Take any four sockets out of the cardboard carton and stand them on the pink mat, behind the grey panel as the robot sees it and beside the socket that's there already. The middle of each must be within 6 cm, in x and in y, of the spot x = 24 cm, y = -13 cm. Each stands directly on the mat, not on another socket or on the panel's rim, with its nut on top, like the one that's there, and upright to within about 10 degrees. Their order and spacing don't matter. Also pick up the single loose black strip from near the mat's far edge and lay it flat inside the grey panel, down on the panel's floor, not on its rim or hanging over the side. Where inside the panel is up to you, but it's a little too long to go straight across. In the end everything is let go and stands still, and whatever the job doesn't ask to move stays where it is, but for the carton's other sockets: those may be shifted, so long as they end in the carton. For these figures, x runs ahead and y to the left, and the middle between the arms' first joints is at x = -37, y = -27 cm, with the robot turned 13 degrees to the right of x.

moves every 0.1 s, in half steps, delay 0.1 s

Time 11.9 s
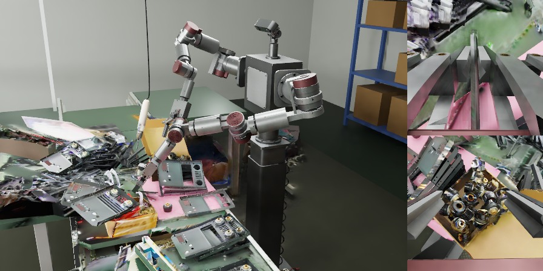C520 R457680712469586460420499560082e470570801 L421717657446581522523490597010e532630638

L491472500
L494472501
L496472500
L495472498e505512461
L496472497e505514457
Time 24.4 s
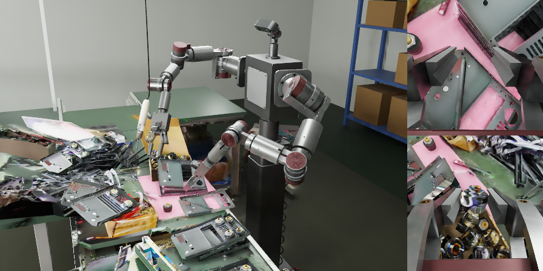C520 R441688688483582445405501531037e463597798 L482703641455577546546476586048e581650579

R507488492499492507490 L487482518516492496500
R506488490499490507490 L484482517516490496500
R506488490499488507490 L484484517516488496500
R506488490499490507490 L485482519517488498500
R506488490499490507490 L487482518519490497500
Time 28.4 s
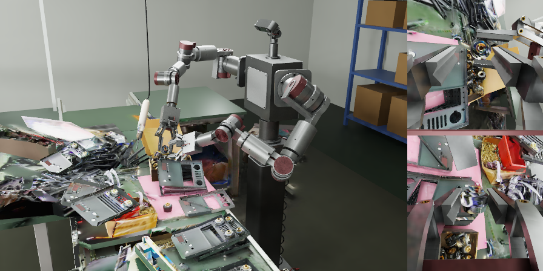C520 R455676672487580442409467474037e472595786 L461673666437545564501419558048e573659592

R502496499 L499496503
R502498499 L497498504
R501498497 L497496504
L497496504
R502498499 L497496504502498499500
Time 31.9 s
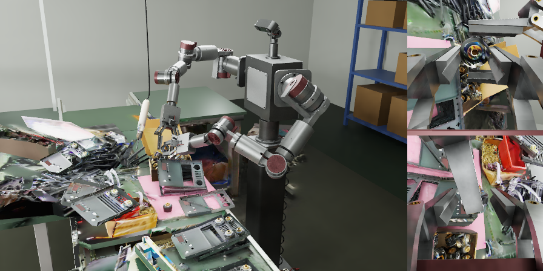C520 R456674671487581443409467473047e473594784 L455675674439542567507418557037e567659597

R503484519505498506500 L500520482494498497490
R501490524513494511500 L501520481489496492490
R503496523515492510496 L502518478486498494490
R505502522513494507500 L504518478486498494490
R504506525510496506500 L502516478486496491490
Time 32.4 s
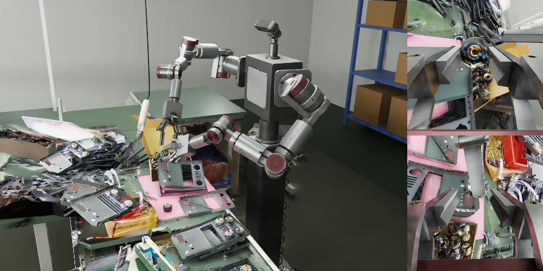C520 R458672676485585449412465467046e474589785 L455680670440550562502423564037e566658596

R504506525508496507500 L503516480486498491490
R504506525508496507500 L505516479486498494490
R504508525508496507500 L504516478486498494490
R504508525507496505500 L504516478487498493490
R504508525507498505500e491500509 L503514480487496493490
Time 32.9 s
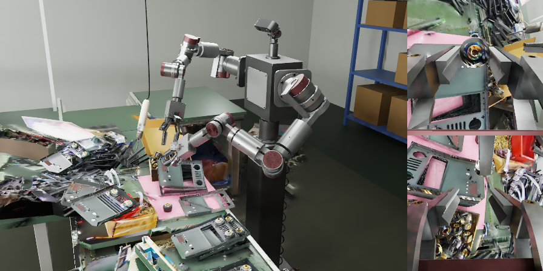C520 R459674683482587455416463461044e474587785 L456684664442561554495432573037e563655595

R502508526507498505500e491502509 L505516479487498493490
R504510525505496504500 L505514479487498493490
R502510526505498504500 L504514478487498493490
R501508524506498503500 L505514479487498493490
R503510523507496505500 L507514478487496493490
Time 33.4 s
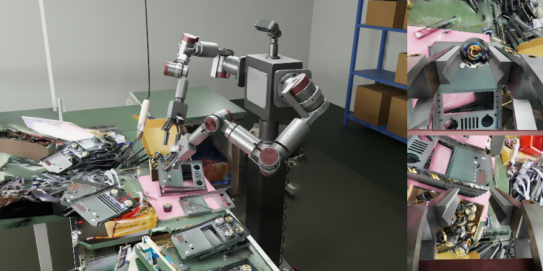C520 R460677690479589460418462457044e473586787 L458688659446571545489441580037e560651595

R504510525507496505500 L507514478487498493490
R504510525505498504500 L507516478487498493490
R503510523505498504500 L505514479487498493490
R502510526506496503500 L507514478487498493490
R504510525506498503500 L505512479488498495490
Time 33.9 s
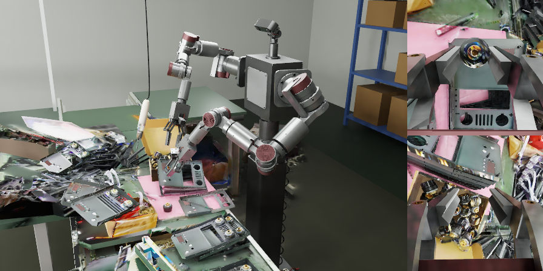C520 R461680696477590464421461452044e472584789 L460693653450579535483452586037e556649595

R504512525505498504500 L507516478487498493490
R503510523505496504500 L507516478489498492490
R501510524507498505500 L506514477487498493490
R503510523506498503500 L508514480487498493490
R506512524506496503500 L508514480487498493490
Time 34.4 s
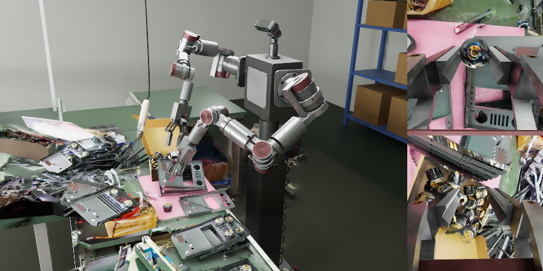C520 R462683702474591468424461449044e472582790 L462697647455586525479463590037e553646596

R504512525505498504500 L507514478490498494490
R504512525505498506500 L507514478490498494490
R504510525507496505500 L508514480487498493490
R503512523506496503500 L508514480487498493490
R503512523506498503500 L508514480489498492490
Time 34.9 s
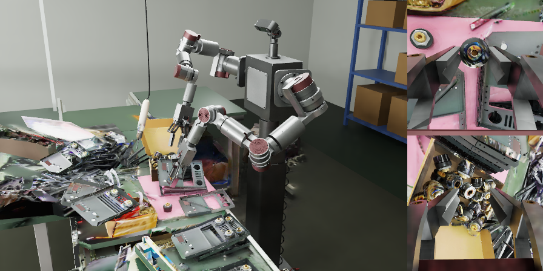C520 R463686709471592473427461444044e472581790 L464701642460590514475474593037e550644597

R504512525507498505500 L508514480490498494490
R505512522507496505500 L506514481490498494490
R503508514 L505510488494498497490
R502506512504498503500 L503506489494498497490
R501508515505498504500 L506510486493498495490
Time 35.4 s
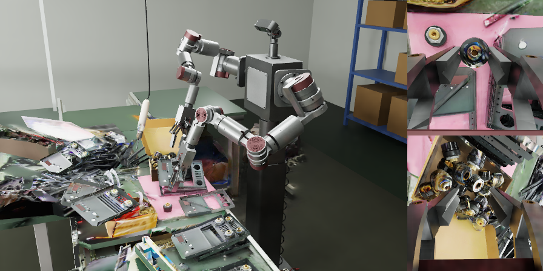C520 R464689714469592477429461441044e473580789 L466704637464593506472483594037e548642599

R501508515505498504500e497508499 L504508487493500495490
R502508512504498503500e496510500 L503508489494500497490
R503510514505498502500 L503508489494498497490
R502508512506498503500 L505508488494498497490
R501506511 L504506491494500497490
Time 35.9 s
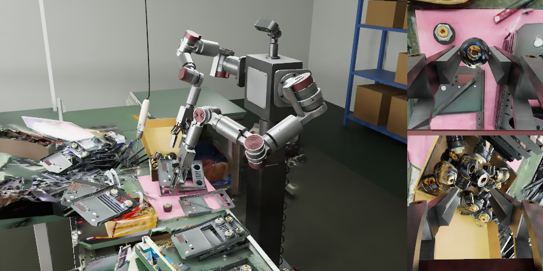C520 R465690717466592480432461438044e473581789 L467707634468595500471490595037e547642601

R503506510504498503500 L503506492
R500506509 L503506492496498497490
R499504507504498503500 L503506492
R502504508 L502504495496500497490
R503504505504498503500 L503504492
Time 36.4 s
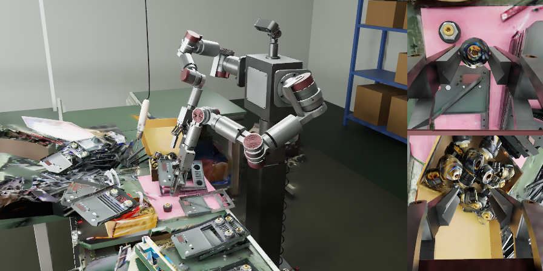C520 R465692720464592483433462436044e474582788 L468708632470595497469494595037e546641602

R501504506 L502504495496500497490
R501504506501498502500e494514501 L502504495
R498504505504498503500e495516498 L501502497
R500506504 L502504495497500499490
R502506504504498503500 L502504495
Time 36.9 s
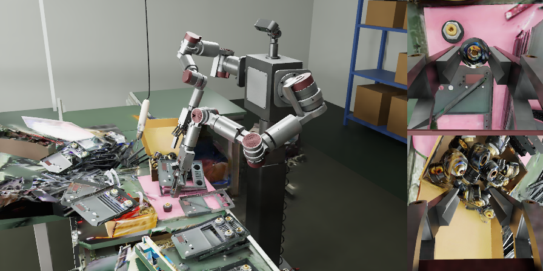C520 R465693722463591485436463433044e474583787 L468709631472596495469496595037e545641603

R499504503 L502502495497498499490
R501504502504498503500 L503504496
R500504504505498504500 L503504496496500497490
R500504504 L502504495
R500504504504498503500e498516496 L501502497
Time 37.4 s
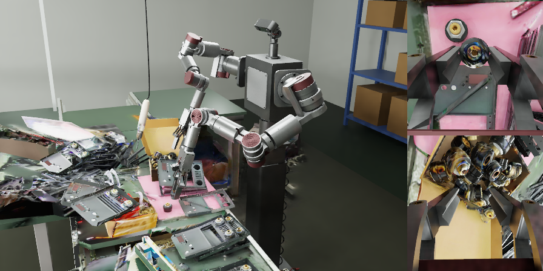C520 R465694722460591487438463431044e475584785 L468710630473596492469499595036e545641603

R500504504505498502500e500518496 L503502496
R502504504505500502500 L502502495497500499490
R501502502 L502504495
hold
hold
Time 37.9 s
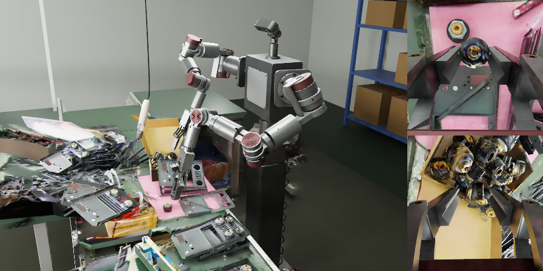C520 R465695723459590490439464429044e476587784 L468710629473596491469500595036e544641603

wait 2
R493508499 L501508497497500499490
R487518500500504500500 L502516495497502499490
R487522500498506501500 L502518495497504499490
R488522499 L502520495
R490520498 L501520497
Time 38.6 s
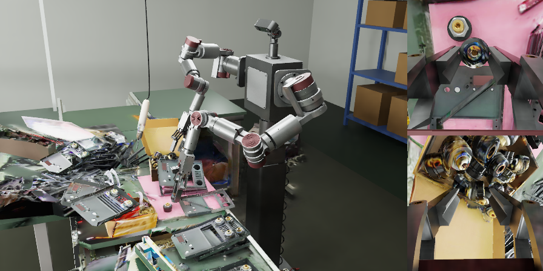C520 R463698724458590491437464431044e475589783 L469713628474596489470503595036e545641604

R488520499501502502500 L502520499
R491520500e494530501 L502518499
R495520498e490530503 L502516499
R497518499 L500512500
R496514500 L500510500
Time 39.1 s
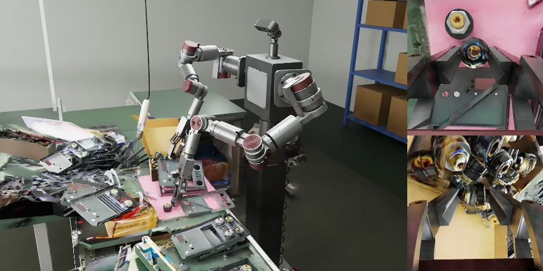C520 R460703723457590491437463431044e475594783 L469718627474596489470503595036e546643604

R497506499500500500460 L501506502498500501514
R500502500500500500460 L501504502498500501514
R500500500500500500467 L500502500500500500512
R500500500500500500467
R500500500500500500467
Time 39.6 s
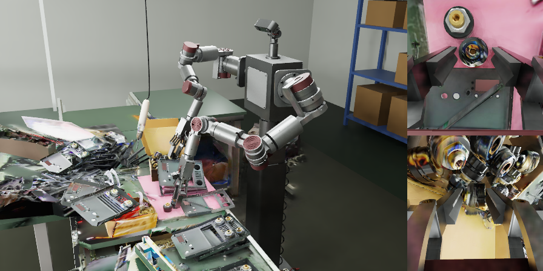C520 R459704723457590491437463432034e474595783 L469719627474596488470504595048e546644604

hold
hold
R503492501 L502490499
R507486501 L502480499
R507482501 L500478500
R508480503 L498478501
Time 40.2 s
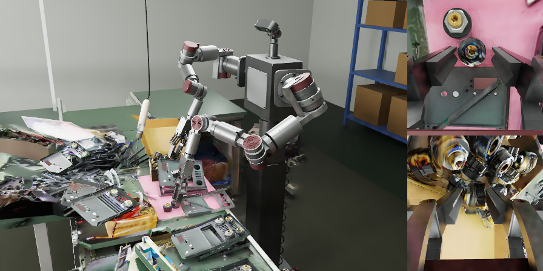C520 R460703723457590491437463432034e474595783 L469717628473596488471504596048e546643604

R510478502e495496507 L498478501
R510476502e495498507 L498476501
R508478503 L500476500
R507476501 L500476500
R509476500 L499478498
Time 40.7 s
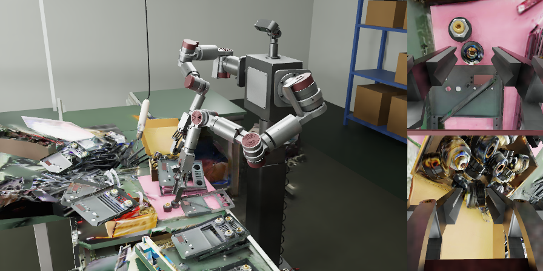C520 R463697723457590491437463432034e474593784 L469711628473596488471504596048e545641604

R510478502 L497480499
R505486502 L498488501
R500496500 L500496500
hold
hold
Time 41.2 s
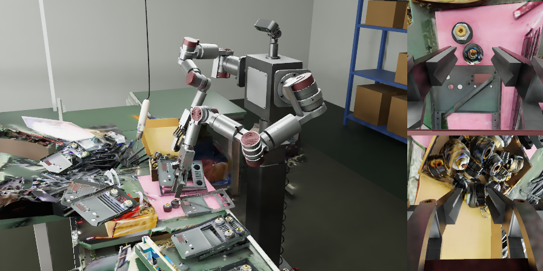C520 R464693724457590491437463432034e474590784 L469708628473596488471504596048e544640603

hold
R499496489492502502490 L500492509497510506500
R500492478482504505490 L499486519493520513500
R498490474476506501490 L501486520490522515500
R497488472474508498490 L501486520490522515500
R496488475471512492490 L501486520490524515500
R496488475470516486490 L501486520490524515500
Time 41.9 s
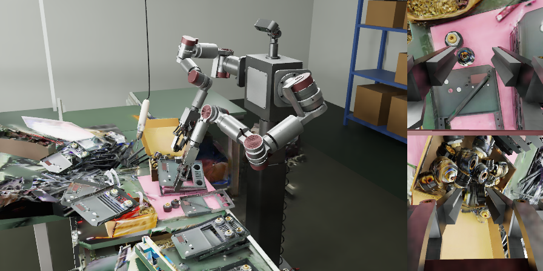C520 R464691718456587477432452445034e471589788 L469703633461591488487508599048e547642601

R494488476471516484490 L501486520490524515500
R496490475470516482490 L499484521490524516500
R497492477475516482490 L501486520490524516500
R495490478476514481490 L501486520488526515500
R496490475475514479490 L501486520488526515500
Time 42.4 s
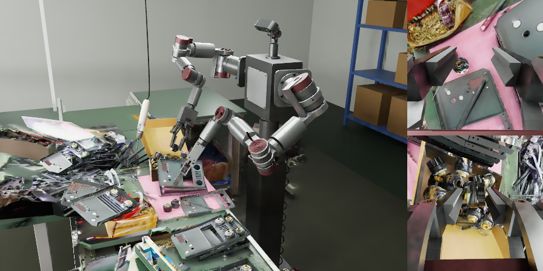C520 R464688711465585460418452469034e464590798 L468699638445583490509517598048e552645597

R494490476475516479490 L501484520489526517500
R497490477478514480490 L501486520489526517500
R497492477479512482490 L500486518489526517500
R497492477479512482490 L502486517489526517500
R497492477481512481490 L503486519488526515500
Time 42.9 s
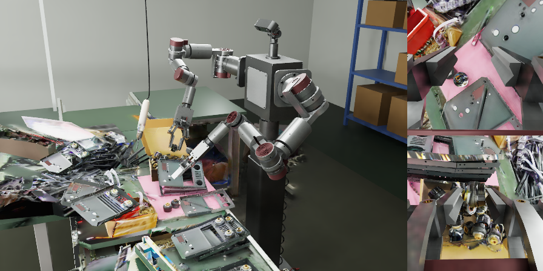C520 R463685704474580446407464490034e459594807 L468694644431572497529531591048e558646592

R497492477482512482490 L503486519488526515500
R499492476482512482490 L500484518487526518500
R499492476482512482490 L500484518487526518500
R499492476484510482490 L502484517488526515500
R499492476484510483490 L502484517488526515500
